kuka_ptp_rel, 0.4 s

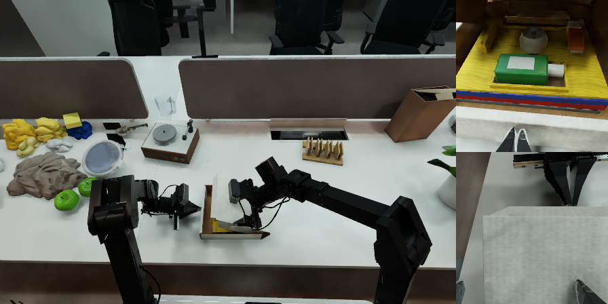R joints 39 111 81 -31 -39 -41, 284 74 130, -11 74 -66, 99 7 -8, 80. L joints 11 118 63 -44 67 102, 340 208 41, 11 -92 -38, -99 -12 0, 0. Camera -66 76 819, 66 3 -75, 2 -100 -2

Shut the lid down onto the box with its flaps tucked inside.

R: PTP_REL {A1 1.88, A2 3.06, A3 0.78, A4 2.45, A5 1.98, A6 2.06}
R: GRIP(79.7)
